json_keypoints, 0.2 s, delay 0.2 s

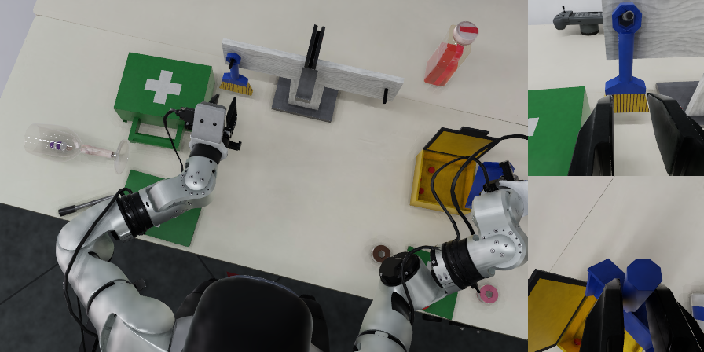R 363 -344 139, 55 -43 -72, -79 -54 -28, 14. L 395 148 126, 97 -1 -23, -1 -100 0, 23. Camera 74 -2 940, 25 6 -97, 24 -97 0
{"right": {"points": [297.3, -293.4, 226.1, 376.2, -335.3, 144.1, 349.5, -353.6, 134.7]}, "left": {"points": [277.9, 148.7, 153.9, 394.4, 126.0, 126.0, 394.8, 169.2, 126.0]}}

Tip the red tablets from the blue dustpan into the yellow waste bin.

{"right": {"points": [293.4, -278.5, 231.4, 371.3, -342.7, 165.7, 356.4, -356.0, 164.0]}, "left": {"points": [277.6, 148.4, 154.2, 394.1, 125.6, 126.4, 394.5, 169.0, 126.3]}}
